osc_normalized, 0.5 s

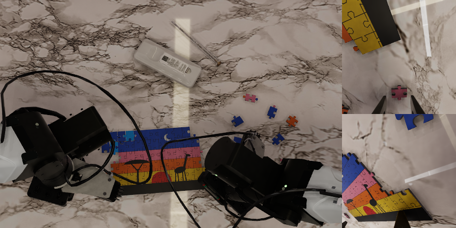R 153 -83 17, 20 44 -88, -54 -70 -47, 0. L 144 174 22, -5 1 -100, -97 25 5, 29. Camera -2 -4 859, 32 -1 -95, 2 -100 2

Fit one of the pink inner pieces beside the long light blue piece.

[0.000, 0.000, 0.000, 0.000, 0.000, 0.000, 1.00, -0.005, 0.002, -0.055, 0.000, 0.000, 0.000, 0.38]
